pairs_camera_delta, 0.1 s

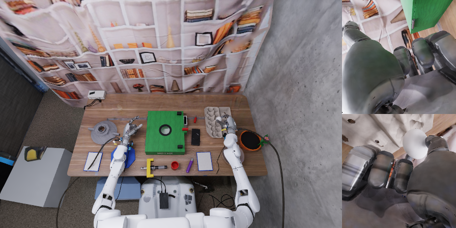R 374 40 1318, -45 -8 89, -81 44 -38, 35, tips -51 -141 232, -49 -187 232, -19 -138 132, 1 -142 128, 18 -151 119. L -227 63 1294, 92 -33 18, -33 -49 81, 94, tips -91 113 220, -95 225 217, -42 139 132, -21 145 131, -2 149 119. Camera 1304, 1 -49 -87

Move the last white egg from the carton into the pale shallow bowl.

R: position x=+19 y=+50 z=-30 rotation rx=+0.5 ry=+0.1 rz=+0.0 grip=-8 thumb thumb_x=+0 thumb_y=+0 thumb_z=+0
